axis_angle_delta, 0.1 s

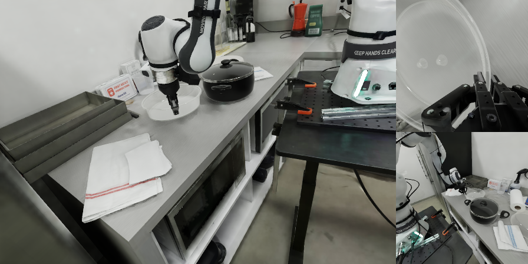R 584 128 70, 20 -26 -95, -61 72 -33, 10. Camera 117 724 439, 46 -71 -54, -88 -44 -17

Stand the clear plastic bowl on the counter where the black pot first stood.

position: 0.9 0.1 -0.5; rotation: -0.14 -0.83 0.53 1.3; gripper: 0.0
